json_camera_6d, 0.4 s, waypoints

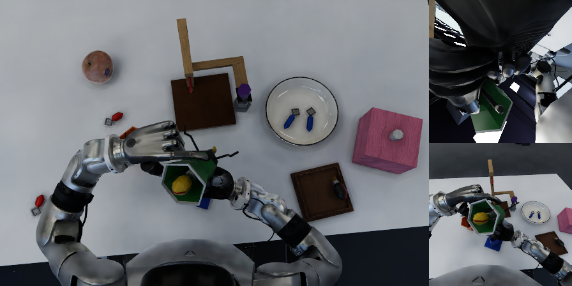R -32 60 717, -25 -4 -97, 87 43 -24, 54, tips -17 -63 139, -16 -131 135, 0 -77 86, 15 -79 83, 27 -83 74. L -44 41 701, 76 46 47, 65 -47 -59, 68, tips -6 58 136, -10 142 130, 6 81 80, 21 84 75, 35 84 71. Camera 956, 0 -26 -97
{"right": {"position": [-0.032, 0.060, 0.717], "rotation": [-0.423, 0.904, 0.068, 0.872, 0.426, -0.242], "gripper": 0.054, "thumb": [-0.017, -0.063, 0.139], "index": [-0.016, -0.131, 0.135], "middle": [0.000, -0.077, 0.086], "ring": [0.015, -0.079, 0.083], "little": [0.027, -0.083, 0.074]}, "left": {"position": [-0.044, 0.041, 0.701], "rotation": [0.054, -0.752, 0.657, 0.652, -0.472, -0.593], "gripper": 0.068, "thumb": [-0.006, 0.058, 0.136], "index": [-0.010, 0.142, 0.130], "middle": [0.006, 0.081, 0.080], "ring": [0.021, 0.084, 0.075], "little": [0.035, 0.084, 0.071]}}

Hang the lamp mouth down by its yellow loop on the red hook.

{"right": {"position": [-0.031, 0.060, 0.717], "rotation": [-0.421, 0.904, 0.077, 0.871, 0.426, -0.243], "gripper": 0.043, "thumb": [-0.017, -0.063, 0.139], "index": [-0.016, -0.132, 0.135], "middle": [0.000, -0.077, 0.086], "ring": [0.015, -0.079, 0.083], "little": [0.027, -0.083, 0.074]}, "left": {"position": [-0.094, 0.015, 0.678], "rotation": [0.006, -0.735, 0.678, 0.592, -0.544, -0.594], "gripper": 0.072, "thumb": [-0.006, 0.058, 0.136], "index": [-0.009, 0.142, 0.130], "middle": [0.006, 0.081, 0.079], "ring": [0.021, 0.083, 0.075], "little": [0.035, 0.084, 0.071]}}
